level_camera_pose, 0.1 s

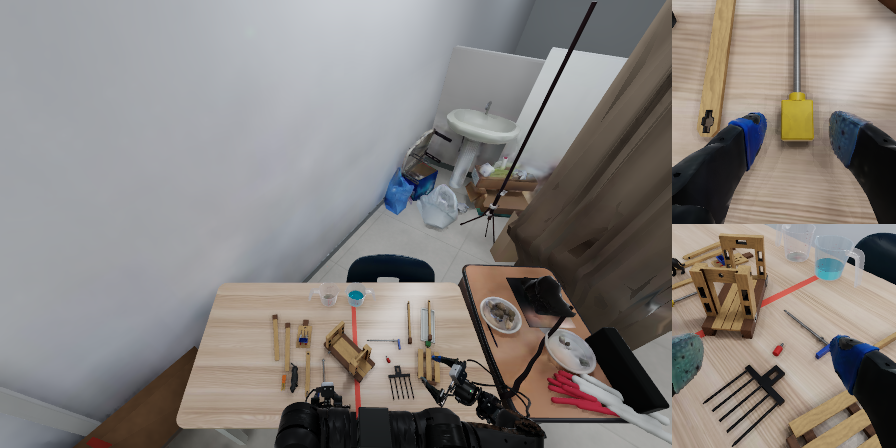R 322 1035 334, -75 21 63, 64 0 77, 79. L -35 1197 299, -11 66 74, 99 9 7, 40. Camera 1221, 0 71 71, 100 -1 0
R581759334425521563564500577079 L491799325489566574599509507040

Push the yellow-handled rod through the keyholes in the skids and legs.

R581759334425521563564500577080 L491801325488567574599510507040
